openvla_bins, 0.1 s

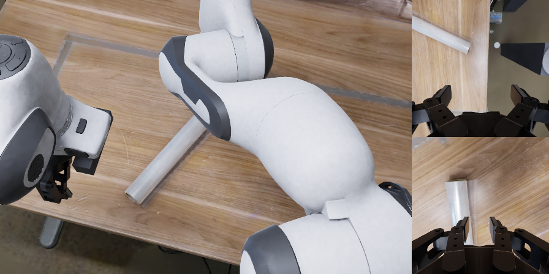R 28 -69 1036, -2 53 85, 73 58 -35, 31. L -219 52 797, 0 42 91, -22 88 -41, 85. Camera 1042, 0 -41 -91

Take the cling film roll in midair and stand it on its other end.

121 125 135 120 114 129 215 128 128 128 128 128 128 255
